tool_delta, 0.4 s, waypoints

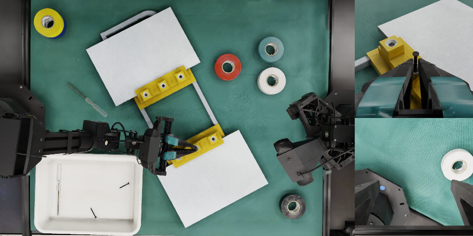R 286 665 -36, -6 100 -1, -55 -2 84, 70. L 53 821 -99, 96 25 -13, -14 -1 -99, 4. Camera 884, 2 100 -2, 100 -2 0

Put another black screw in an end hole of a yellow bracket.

R500500500500500500499 L500500500500500501515
